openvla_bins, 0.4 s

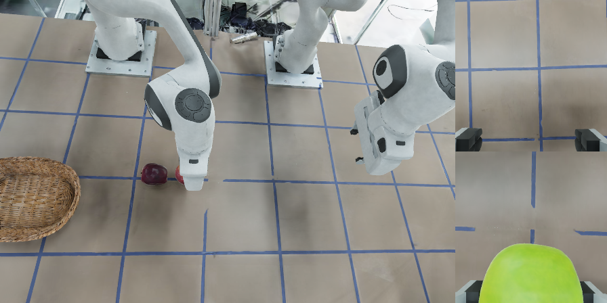R -95 28 720, -11 42 90, 3 91 -41, 67. L 361 -17 689, -11 39 91, -3 92 -39, 77. Camera 847, 12 -39 -91

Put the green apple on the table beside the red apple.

157 130 150 129 128 128 201 128 128 128 128 128 128 255
